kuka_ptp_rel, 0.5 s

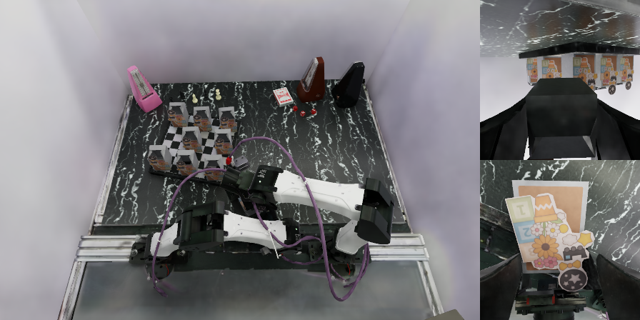R joints 70 92 76 -59 16 39, 138 -16 135, 36 13 -92, 46 -89 5, 83. L joints -89 126 92 -81 -40 55, 134 -10 85, 64 34 -69, -45 89 2, 62. Camera -157 -3 956, 48 3 -88, 0 -100 -3

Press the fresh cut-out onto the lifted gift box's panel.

R: PTP_REL {A1 -3.44, A2 -5.23, A3 -2.65, A4 -0.42, A5 -0.02, A6 0.00}
R: GRIP(81.7)
L: PTP_REL {A1 0.12, A2 0.12, A3 0.09, A4 -0.02, A5 -0.05, A6 0.16}
L: GRIP(58.4)
